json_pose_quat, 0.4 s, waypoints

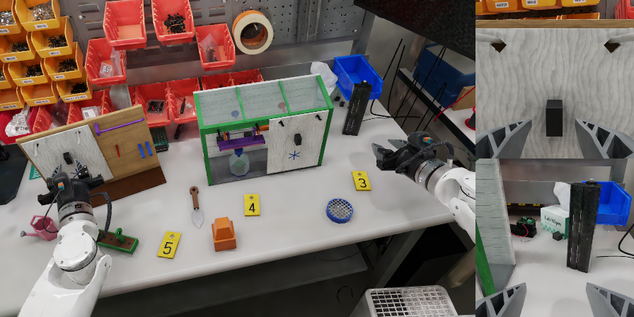R 579 -402 152, 93 19 -33, 20 -98 0, 46. L 597 422 159, 94 34 0, 34 -94 0, 33. Camera -8 10 774, 69 -3 -73, -8 -100 -3
{"right": {"position": [0.579, -0.402, 0.152], "rotation": [0.061, -0.810, -0.082, -0.577], "gripper": 0.046}, "left": {"position": [0.597, 0.422, 0.159], "rotation": [0.122, -0.697, -0.122, -0.696], "gripper": 0.033}}

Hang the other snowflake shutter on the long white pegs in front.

{"right": {"gripper": 0.045}, "left": {"position": [0.558, 0.380, 0.168], "rotation": [0.026, -0.748, -0.138, -0.648], "gripper": 0.034}}
